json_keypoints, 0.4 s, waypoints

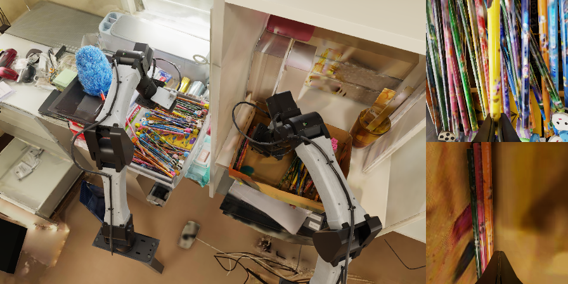R 333 -22 251, 17 41 -90, -9 -90 -43, 0. L 440 333 192, 19 -21 -96, -96 18 -23, 6. Camera -97 -2 962, 50 13 -86, 28 -96 2
{"right": {"points": [312.2, -71.4, 358.6, 333.8, -13.4, 255.3, 332.0, -31.4, 246.7]}, "left": {"points": [417.8, 358.4, 306.9, 427.9, 335.1, 189.0, 452.5, 330.4, 194.8]}}

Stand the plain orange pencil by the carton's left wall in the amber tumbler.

{"right": {"points": [312.6, -68.7, 360.5, 333.9, -8.2, 258.5, 332.1, -26.0, 249.6]}, "left": {"points": [416.4, 358.3, 309.8, 430.1, 334.6, 192.6, 449.2, 330.9, 197.2]}}
